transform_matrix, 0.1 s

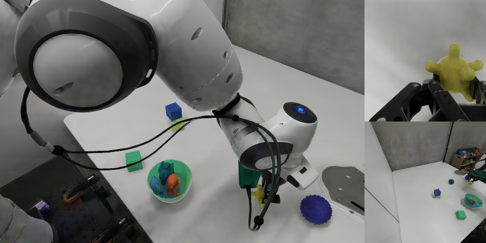R 583 -303 75, 0 0 -100, 79 62 0, 39. Camera 174 -404 728, 48 55 -68, 73 -68 -4
matrix: -0.615 0.788 0.000 0.583 0.788 0.615 0.005 -0.303 0.004 0.003 -1.000 0.075; gripper: 0.039

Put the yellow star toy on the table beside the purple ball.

matrix: -0.612 0.791 0.000 0.583 0.791 0.612 -0.002 -0.305 -0.001 -0.001 -1.000 0.075; gripper: 0.000
